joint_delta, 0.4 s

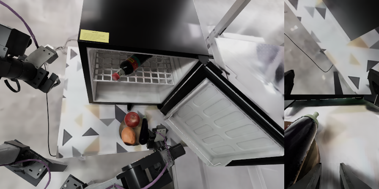R joints -36 129 69 -13 -59 -62, 413 -278 14, 63 60 -49, 63 -77 -12, 23. L joints 12 75 90 -78 7 12, 281 190 311, 48 -2 -88, -3 -100 1, 90. Camera 115 -163 871, 48 4 -88, 47 -85 22

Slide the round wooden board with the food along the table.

R535419371618548572499
